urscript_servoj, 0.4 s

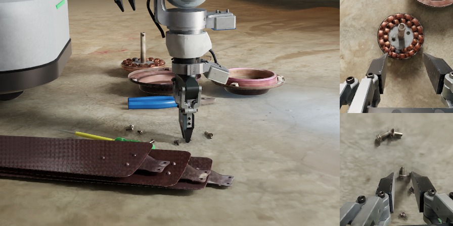R joints -21 33 -67 64 89 -34 1, 330 -464 12, 0 0 -100, 14 -99 0, 23. L joints 10 -20 90 -128 -65 20 -32, 217 157 196, 30 -30 -90, -70 -71 0, 45. Camera 228 -1454 363, 7 95 -29, 100 -7 0
servoj([-0.3706, 0.5744, -1.1662, 1.1086, 1.5492, -0.5960, 0.0242]) # right
rq_move(198) # right
servoj([0.1711, -0.3438, 1.5693, -2.2382, -1.1381, 0.3515, -0.5644]) # left
rq_move(142) # left

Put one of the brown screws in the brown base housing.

servoj([-0.3678, 0.5729, -1.1692, 1.1039, 1.5556, -0.6013, 0.0120]) # right
rq_move(209) # right
rq_move(139) # left
